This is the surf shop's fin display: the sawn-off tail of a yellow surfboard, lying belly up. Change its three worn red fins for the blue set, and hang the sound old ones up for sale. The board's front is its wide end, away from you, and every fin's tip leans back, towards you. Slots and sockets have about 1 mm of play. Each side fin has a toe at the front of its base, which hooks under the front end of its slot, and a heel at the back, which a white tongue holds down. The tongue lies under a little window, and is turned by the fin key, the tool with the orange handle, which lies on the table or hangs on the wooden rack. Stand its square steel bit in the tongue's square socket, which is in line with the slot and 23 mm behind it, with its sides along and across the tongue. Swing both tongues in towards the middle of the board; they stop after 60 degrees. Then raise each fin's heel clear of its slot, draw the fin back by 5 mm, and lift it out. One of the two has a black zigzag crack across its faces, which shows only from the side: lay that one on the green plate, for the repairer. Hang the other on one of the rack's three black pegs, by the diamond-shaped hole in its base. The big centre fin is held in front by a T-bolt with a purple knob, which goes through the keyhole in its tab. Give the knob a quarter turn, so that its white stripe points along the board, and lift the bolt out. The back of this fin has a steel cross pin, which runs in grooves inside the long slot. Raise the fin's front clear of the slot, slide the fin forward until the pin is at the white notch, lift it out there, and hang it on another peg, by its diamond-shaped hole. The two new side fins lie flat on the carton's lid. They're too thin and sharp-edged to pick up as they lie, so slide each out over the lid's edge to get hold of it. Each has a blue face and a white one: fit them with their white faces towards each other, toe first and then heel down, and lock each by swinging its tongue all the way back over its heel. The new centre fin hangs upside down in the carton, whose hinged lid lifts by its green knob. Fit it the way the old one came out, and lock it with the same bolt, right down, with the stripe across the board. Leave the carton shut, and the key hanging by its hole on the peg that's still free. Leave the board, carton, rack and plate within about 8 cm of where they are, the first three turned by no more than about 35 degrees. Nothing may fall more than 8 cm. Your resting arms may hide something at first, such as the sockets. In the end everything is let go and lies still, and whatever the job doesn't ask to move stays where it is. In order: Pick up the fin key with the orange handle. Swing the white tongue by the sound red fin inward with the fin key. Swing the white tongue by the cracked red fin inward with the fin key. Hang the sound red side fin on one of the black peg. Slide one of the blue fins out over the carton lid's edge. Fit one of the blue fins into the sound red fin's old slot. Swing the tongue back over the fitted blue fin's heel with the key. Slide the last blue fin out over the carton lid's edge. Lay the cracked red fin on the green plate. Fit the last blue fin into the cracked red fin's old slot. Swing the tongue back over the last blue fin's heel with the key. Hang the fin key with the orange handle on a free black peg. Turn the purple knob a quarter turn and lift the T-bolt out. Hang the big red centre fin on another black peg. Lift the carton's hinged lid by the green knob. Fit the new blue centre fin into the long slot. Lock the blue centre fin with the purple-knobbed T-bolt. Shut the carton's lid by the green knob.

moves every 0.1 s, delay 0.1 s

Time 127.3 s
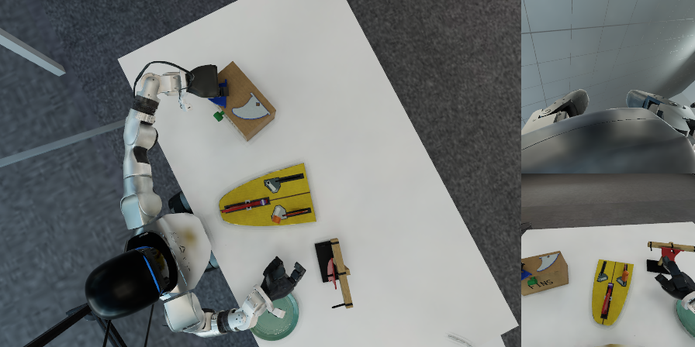C588 R521712195528428564585549518039e461735147 L465731321507600502598493482001e421701282

L493508498497499503505
L494508498497499503505
L494508498497499503505
L494508498497499503505
L494508498497499503505
L492508497497501503505
L491508495497503503505
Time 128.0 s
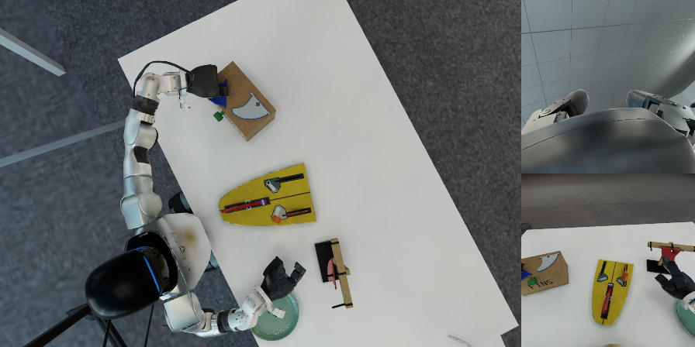C588 R521712195528428564585549518039e461735147 L465731321507600502598493482001e421701282

L489508494498505503505
L489507494498506503505
L491507495498504504505
L492508496498502504505
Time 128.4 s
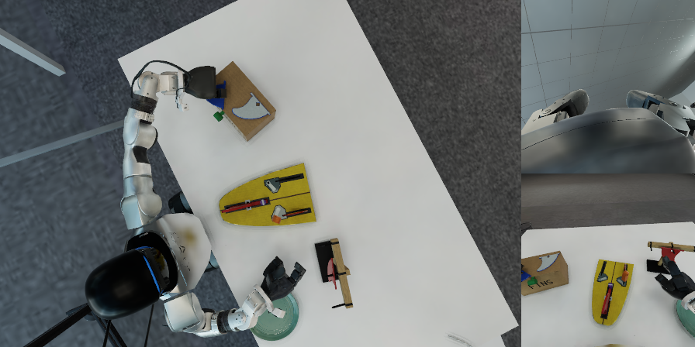C588 R521712195528428564585549518039e461735147 L464731320508600501597493477001e422700283

L494507497498500503505
L494507497498500503505
L494507498497500503505
L494508498497499503505
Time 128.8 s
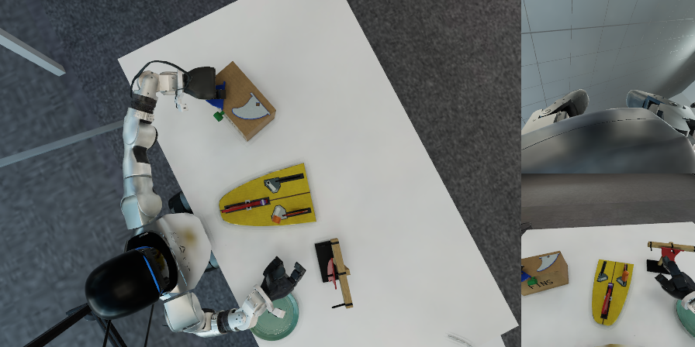C588 R521712195528428564585549518039e461735147 L463731320507600502597493476001e422699283

L494508498498499503505
L495507498498499503505
L495507498498500503505
L494508498497500503505
